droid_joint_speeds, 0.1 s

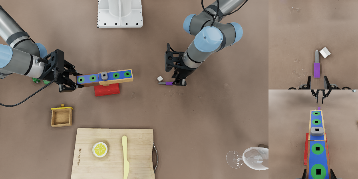R joints 46 -62 71 -18 138 -11, 499 -180 99, -7 64 -76, 99 11 0, 49. L joints -41 -116 -90 -110 -121 31, 482 248 50, -1 -12 -99, -100 6 0, 31. Camera 848 10 803, -39 5 -92, 5 100 4

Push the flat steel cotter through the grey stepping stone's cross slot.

[0.00, 0.00, 0.00, 0.00, 0.00, 0.00, 0.91, 0.02, -0.01, 0.06, -0.06, 0.01, -0.02, 0.65]
